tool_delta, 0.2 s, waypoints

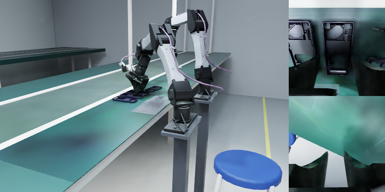R 178 199 1612, -16 99 -4, -20 0 98, 34. L -31 326 1354, -37 92 13, 41 3 91, 67. Camera 348, 0 26 97, 100 0 0

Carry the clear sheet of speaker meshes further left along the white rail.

R500500500500500500499 L526508460498502499501
